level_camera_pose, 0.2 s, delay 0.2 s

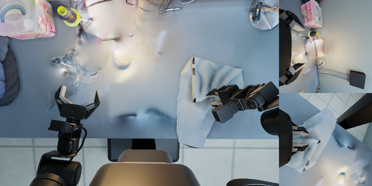R 278 749 -117, -35 92 -17, -47 -1 88, 31. L -217 641 -50, 15 28 95, 99 0 -15, 107. Camera 850, -2 99 -13, 100 2 0
R570687221465592483453499588031 L446660237515528595599500485107

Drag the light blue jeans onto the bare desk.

R569689219468593481449500586030
